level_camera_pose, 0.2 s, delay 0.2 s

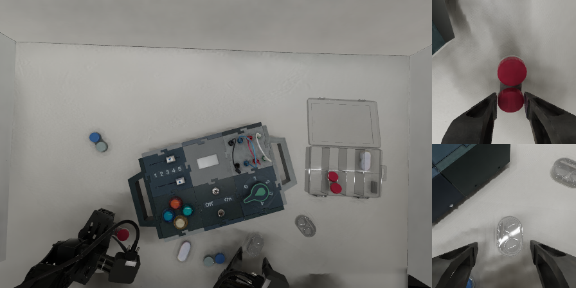R 103 576 -271, 20 88 44, 90 2 -44, 63. L -253 566 -199, 0 100 1, -40 0 -92, 27. Camera 631, 2 100 3, 100 -2 0
R526644182520588544590502456063 L437641200500600501460500408027

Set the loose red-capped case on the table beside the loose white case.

R528645182522587545590500457063 L445640194500600500431500427015
